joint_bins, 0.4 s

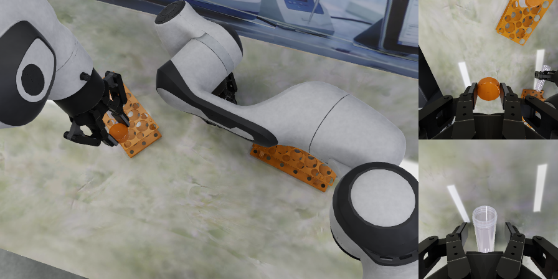R joints 164 -83 -104 -82 -87 79 -60, 579 34 21, -9 -42 -91, 98 -19 -1, 53. L joints 10 -28 -6 -151 -20 118 -113, 367 188 277, -3 -26 -97, 99 -14 0, 32. Camera 172 -50 872, 36 12 -93, 31 -95 0

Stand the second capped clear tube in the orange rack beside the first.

128 128 128 128 128 128 128 159 128 128 128 128 128 128 128 0
